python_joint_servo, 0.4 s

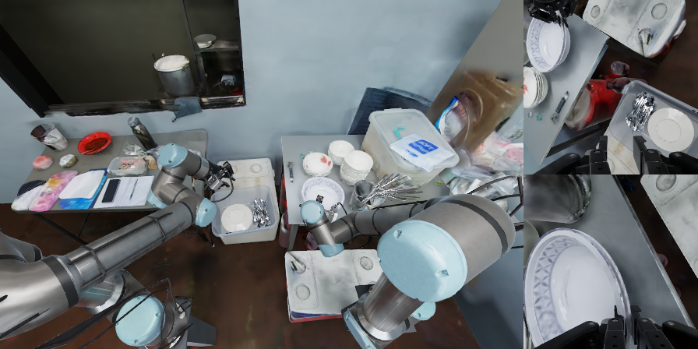R joints 112 -80 142 -174 -118 -42, 399 -227 63, 47 -31 -83, -71 43 -56, 11. L joints 53 -96 125 -150 -101 -72, 465 154 235, 28 -45 -85, -45 72 -53, 31. Camera -97 50 971, 62 -3 -78, -7 -100 -1
right.servo_j([1.955, -1.393, 2.483, -3.030, -2.053, -0.726])
right.gripper.move(0.011)
left.servo_j([0.932, -1.670, 2.180, -2.613, -1.768, -1.252])
left.gripper.move(0.031)

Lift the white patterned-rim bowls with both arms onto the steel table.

right.servo_j([1.954, -1.376, 2.488, -3.055, -2.052, -0.728])
right.gripper.move(0.000)
